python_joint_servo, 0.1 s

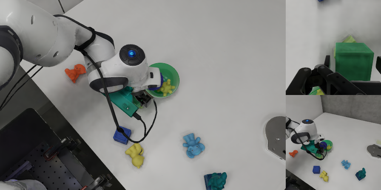R joints 41 38 -31 -129 47 155 -34, 507 38 93, -1 0 -100, -10 100 0, 78. Camera 280 -245 1082, 24 26 -94, 72 -69 0
arm.servo_j([0.711, 0.662, -0.538, -2.250, 0.828, 2.697, -0.589])
arm.gripper.move(0.078)

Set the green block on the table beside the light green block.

arm.servo_j([0.708, 0.683, -0.537, -2.229, 0.828, 2.693, -0.587])
arm.gripper.move(0.079)
